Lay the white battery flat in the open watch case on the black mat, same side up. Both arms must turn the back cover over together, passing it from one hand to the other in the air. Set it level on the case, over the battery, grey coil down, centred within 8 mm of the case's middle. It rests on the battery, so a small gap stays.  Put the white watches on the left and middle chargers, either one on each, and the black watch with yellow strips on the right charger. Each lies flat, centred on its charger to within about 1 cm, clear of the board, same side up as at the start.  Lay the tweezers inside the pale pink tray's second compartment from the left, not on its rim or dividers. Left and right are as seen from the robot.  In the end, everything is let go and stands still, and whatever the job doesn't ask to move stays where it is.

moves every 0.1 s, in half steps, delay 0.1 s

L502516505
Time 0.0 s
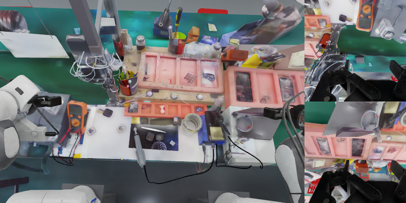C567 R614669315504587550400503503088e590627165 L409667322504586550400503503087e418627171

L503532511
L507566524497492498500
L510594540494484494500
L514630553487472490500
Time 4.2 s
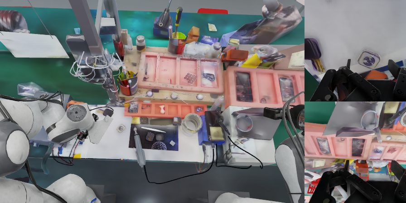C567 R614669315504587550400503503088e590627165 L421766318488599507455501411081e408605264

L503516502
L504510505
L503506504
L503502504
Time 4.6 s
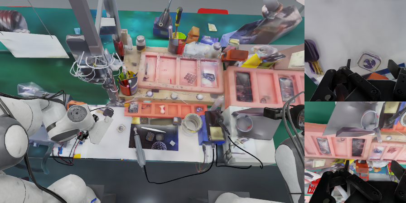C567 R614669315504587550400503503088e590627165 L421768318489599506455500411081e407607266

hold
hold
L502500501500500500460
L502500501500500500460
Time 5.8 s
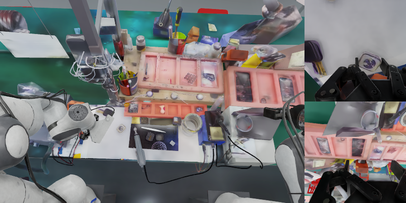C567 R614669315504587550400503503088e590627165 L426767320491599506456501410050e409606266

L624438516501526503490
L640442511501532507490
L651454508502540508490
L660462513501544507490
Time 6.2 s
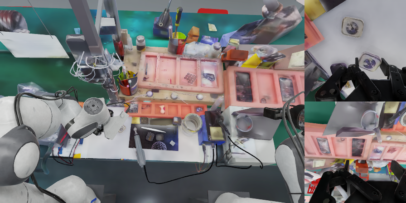C567 R614669315504587550400503503088e590627165 L445761323493600506446501416050e416605263

L663470520500550504490
L666476523499550502490
L673482527496552500490
L676486529494552499490
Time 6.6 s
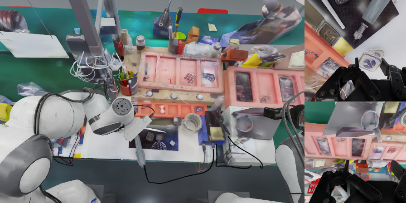C567 R614669315504587550400503503088e590627165 L471756325492599511427501431050e424605265

L675486540494556499490
L674484549495558497490
L669478566495562497490
L664474580494564499490
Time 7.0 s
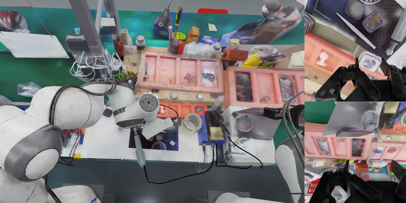C567 R614669315504587550400503503088e590627165 L497752330495599512411501453050e428610274

L648468600496564500490
L636462617496564500490
L614466620497554498490
L595472617497542498490
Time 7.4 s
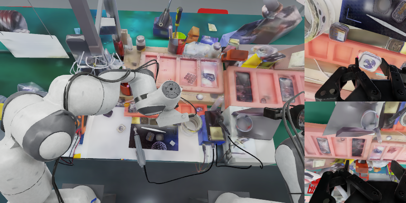C567 R614669315504587550400503503088e590627165 L520745344498599513401500485050e433620286

L575486603498534499490
L562496590498530499490
L550506571498526499490
L539512561498522499490
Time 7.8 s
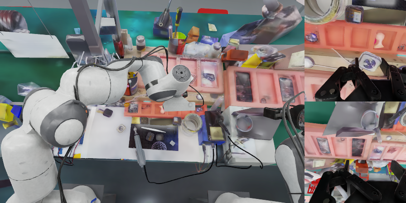C567 R614669315504587550400503503088e590627165 L529744356500599513400500497050e436628293

L528516548498518499490
L521518541498516499490
L514514533500512500490
L511510526500510500490
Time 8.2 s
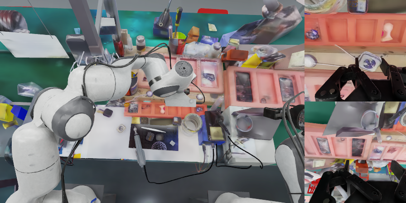C567 R614669315504587550400503503088e590627165 L532748362501599512400500504050e439634297

L509504521500508500490
L508500518501508498490
L506496515501508498490
L504496514500506500490
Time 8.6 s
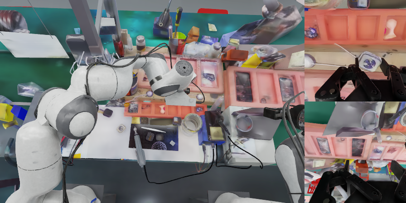C567 R614669315504587550400503503088e590627165 L533750364501599513400500505050e440636299

L503496511500506500490
L503496511500506500490
L502496508500506500490
L502496508498506499490
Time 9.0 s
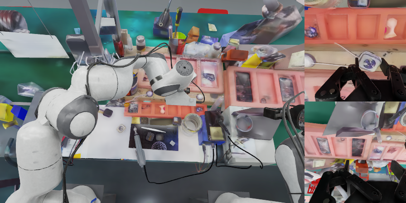C567 R614669315504587550400503503088e590627165 L533750364501599513400500505050e440636299

L502496508
L502496505
hold
hold
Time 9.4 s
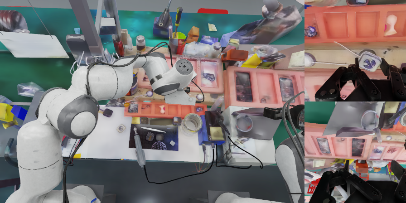C567 R614669315504587550400503503088e590627165 L533750366501599513400500507050e440637299

L500498496
L500498496
L500498496
L500498496
L499496497
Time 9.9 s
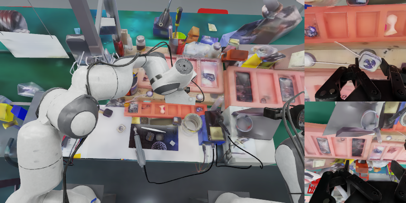C567 R614669315504587550400503503088e590627165 L533750365501599512400500508050e440637299

hold
hold
hold
L498496499502500501517
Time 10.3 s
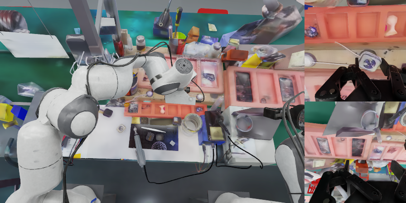C567 R614669315504587550400503503088e590627165 L533750365502599512400501507050e440637299

L498496499502500501517
L498496499502500501517
L498496499502500501511
L500482488
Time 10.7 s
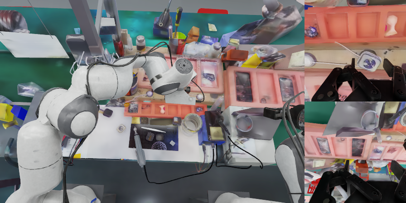C567 R614669315504587550400503503088e590627165 L533750365502599512400501507066e440637299

L498468478
R490508501 L485442453
R481516501 L468424430503502499500
R452536503498496499500 L427416405
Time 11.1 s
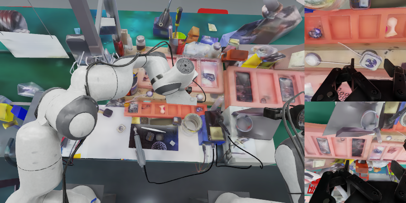C567 R614669314505587549400503503088e590627165 L534746363502599512400501508067e439634297

R427552508497490496500 L392416390506502501500
R393574512494482494490 L360428381508502502500
R370592512491474491490 L341442378511502501500
R356604512486466488486 L329450380512502502500
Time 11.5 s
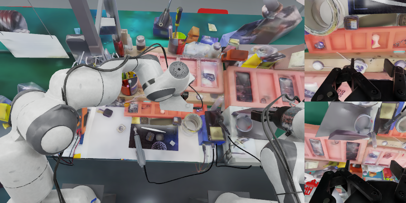C567 R604677315504588547400507496082e592626166 L525733349504599511400503509067e432619284

R351610513482460488494 L347456397512502502500
R395580513486470492495 L355474424516500509500
R393580516486466492493 L350482444522500514500
R429552516490478497493 L371486469524500515500
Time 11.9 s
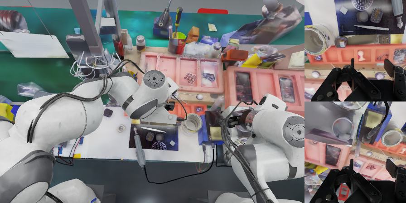C567 R584693316502592540404513475070e598620172 L507726331509599507401508512067e431603253

R409566516486468492495 L358464472527500513500
R388582516482456492494 L344440475527500508500
R362598517478444490494 L331424470527502506500
R347610520475438491487 L320418469522502505500
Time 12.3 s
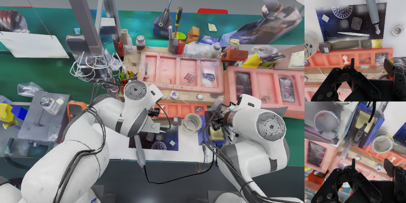C567 R570703316500594534411516457057e600611185 L488722326506599515401504513067e439602224

R342614525474434490493 L320418466518502505500
R340616528473434492488 L321420472514502503500
R338618532472432493493 L324422475512502502500
R337618533473434494489 L328426480511504501500
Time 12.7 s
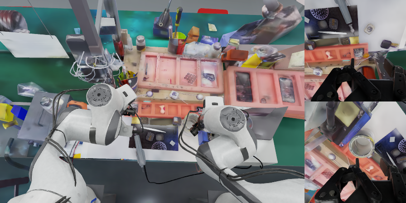C567 R552717316497597525428515432046e598602205 L466710325505598521401502515067e437606203

R337620533474436497494 L331430484508504502500
R337622533478442499489 L330432486507504504500
R340624533478446502494 L325432490506502506500
R358618529482454504491 L321434492505502507500
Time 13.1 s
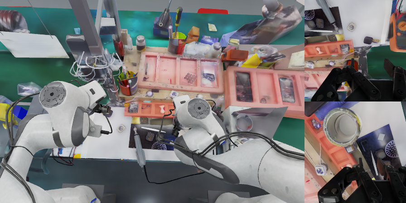C567 R530734318494599512453508412034e588600233 L443698324508596526402504518067e434612190

R377614528486460504500 L320434494505502507500
R406600526488468505493 L322434495503502506500
R427588524491474504500 L324430496502500505500
R447572521494478503495 L334434497499500506500
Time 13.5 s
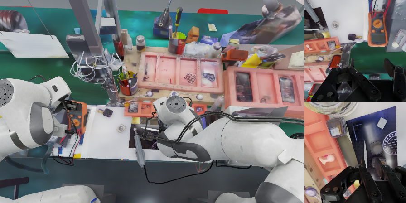C567 R515750319492600503471501404025e577605254 L419687323509595531402503520067e434615186

R460558519495482504500 L345440499498500508500
R471546516498486503500 L371454502496500507500
R476538514501490503500 L392468504493500505500
R482530513501492503500 L419484505491498504500
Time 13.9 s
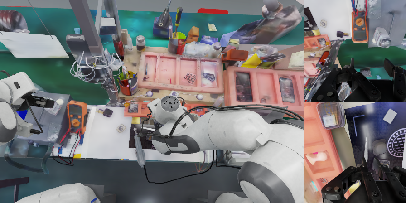C567 R511759320491600499478497403022e572611263 L399677323509594534402502520067e434614187

R484526512502494501500 L435494505490498506500
R486520513 L452502503490498506500
R488516514 L463506500490498506500
R488510514 L470508497490498506500
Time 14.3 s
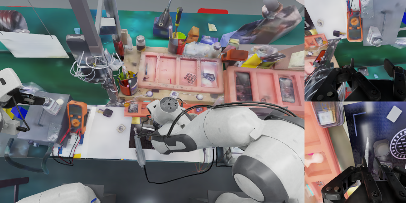C567 R510763320491600499479497402022e570613266 L393674324509594534402502521067e433612190

R490506515 L472510496492498507500
R490502513 L472510496492498507500
R492502514 L472510496492498507500
R492500514 L476508498493498505500
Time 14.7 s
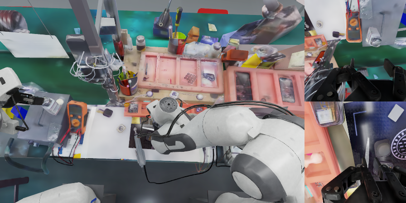C567 R509763320491600499480497402022e570614267 L392674323508594532402501521067e433611191

R493502512 L484506500
R495502509 L493502501
R498502503
hold
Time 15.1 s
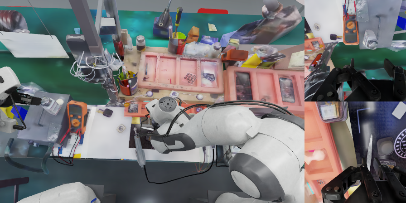C567 R508764322491600500481498402022e569614267 L389675324506595530402500520067e433610193

hold
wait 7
R500506500
R499512502
R500516504502500501500
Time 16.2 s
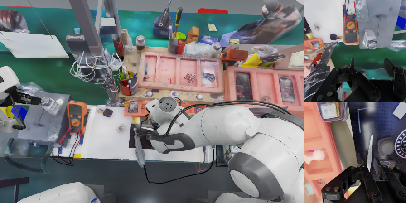C567 R508764322491600500481498402022e569614268 L389675323506595530402500520067e433610193

R498520503 L502504501
R498520503499498502500 L502504501
R496518503 L500504500
R496512503
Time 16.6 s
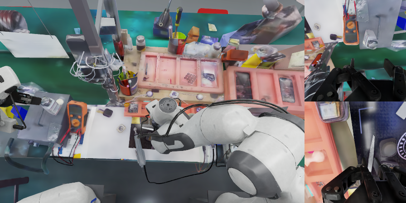C567 R509766322490600500481498402022e568615269 L390675323506595530402500520067e433610193

R497508505
R497504505
R498504503
R498504503
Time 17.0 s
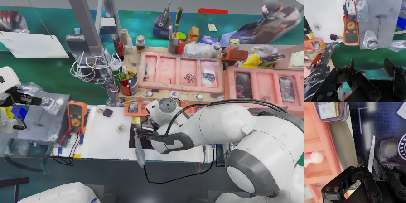C567 R508767322490600500481498402022e568616269 L390675323506595530402500520067e433610193

R499504502
R501502503500498500479
R499500502500500500479
R500500500500500500482
R500498500500500500492
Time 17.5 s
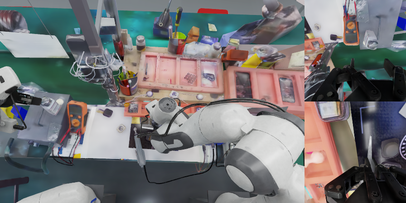C567 R508767322490600500482498402009e568616270 L390675323506595530402500520067e433610193

R500498500500500500492
R500498500500500500492
R501482498
R504464497
R508424502500506500492
R515388506499514497492
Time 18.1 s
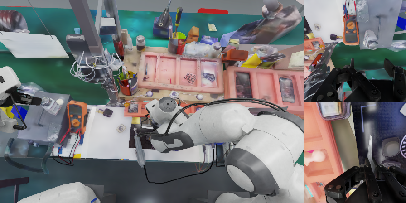C567 R508766323489599500482498402009e569616269 L390675323506595530402500520067e433610193

R525356530497534496492
R529338550496552495492
R529356587496572495492
R530382615493584496492
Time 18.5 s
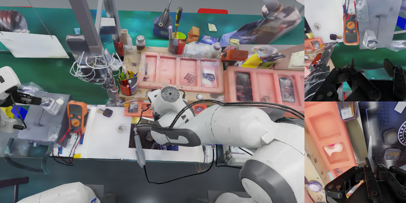C567 R510746333490599504464500407009e574610262 L390675323506595530402500520067e433610193

R529422637492588498492
R527452652492588498492
R525478660492584498492
R521494667492580498492
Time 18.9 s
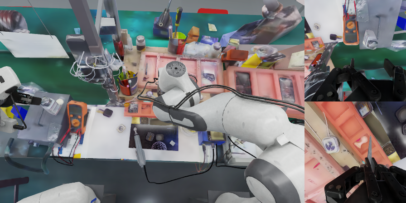C567 R515734352492599508433500426009e576610263 L390675323506595530402500520067e433610193

R521506669492574498492
R518508670494570499492
R514514652494560499492
R509518636494552499492
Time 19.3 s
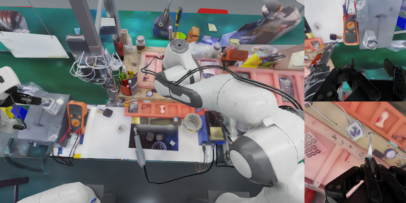C567 R521733377494599510411499454009e573618274 L390675323506595530402500520067e433610193

R501526606494544499492
R496532585496540500492
R490536559496534500492
R488538539495530502492
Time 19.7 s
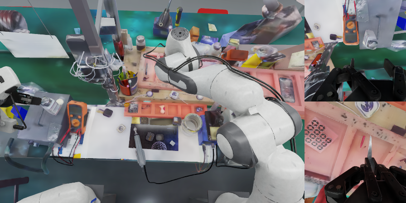C567 R524737394496599511404499473009e571628284 L390675323506595530402500520067e433610193

R487534523493524501492
R486528513493518501492
R486522504495514502492
R485516498496510500492
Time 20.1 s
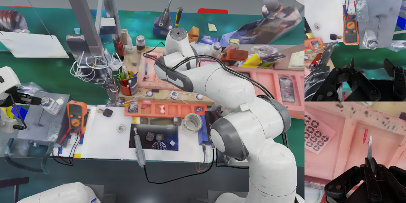C567 R524744398497599511402499482009e569634289 L390675323506595530402500520067e433610193

R486512497496508500492
R486508497496508500492
R486504497497508501492
R486500497497508501492
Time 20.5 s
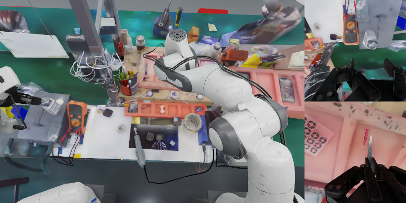C567 R524746398497599510402499482009e568636290 L390675323506595530402500520067e433610193

R486498497497508501492
R486496497497506501492
R486496497497506501492
R486496497497506501492
R487496495497506501492
R491498495
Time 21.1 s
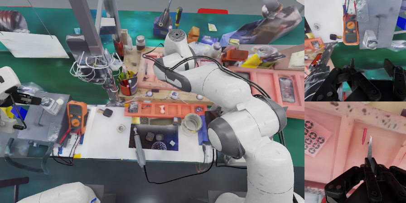C567 R523746399497599511401498484009e568636290 L390675323506595530402500520067e433610193

R496500495
hold
R504500500
R504500500
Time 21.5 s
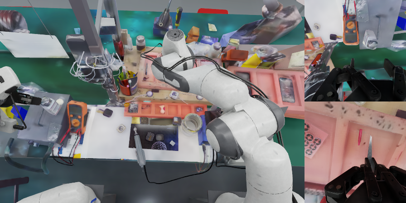C567 R522746398497599510401498485009e567637290 L390675323506595530402500520067e433610193

hold
hold
hold
hold
R501500498500500500517
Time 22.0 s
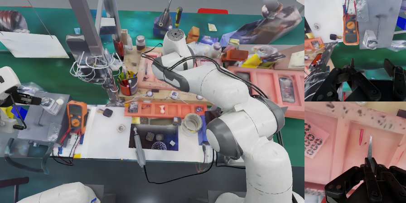C567 R522746398497600510401499486009e567637290 L390675323506595530402500520067e433610193

R501500498500500500517
R501500498500500500517
R501500498500500500507
R499482493
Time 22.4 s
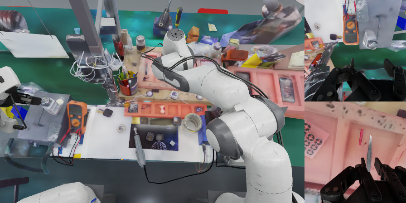C567 R522746398497600510401499486026e567636289 L390675323506595530402500520067e433610193

R501464487
R494434458500492500506
R486408430500486500506
R471414379498478499510
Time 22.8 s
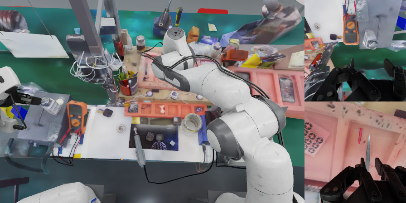C567 R521741397496599510401498485033e567633287 L390675323506595530402500520067e433610193

R460432336499472497505
R455464306497466496509
R451490295500462496505
R445510302505458496510
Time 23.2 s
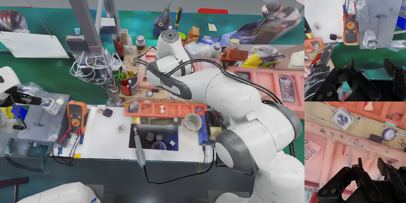C567 R510733376495600506404497473043e568622277 L390675323506595530402500520067e433610193

R439520313508456498506
R428528329508456498510
R416532342509454500506
R403538362509456500510
